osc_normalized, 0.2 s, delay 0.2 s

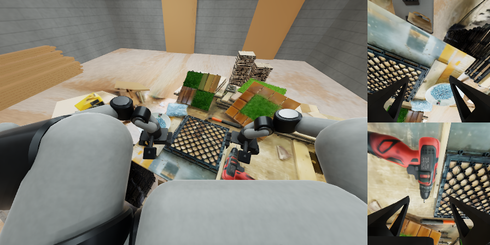R 342 -199 118, 1 0 -100, 36 93 1, 89. L 346 179 148, 0 0 -100, 2 100 0, 89. Base. Camera 68 62 597, 69 0 -72, 0 -100 0

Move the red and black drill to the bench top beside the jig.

[-0.003, -0.001, -0.011, -0.001, 0.000, -0.026, -0.98, 0.000, 0.000, 0.000, 0.000, 0.000, 0.000, -0.98, 0.000, 0.000, 0.000]
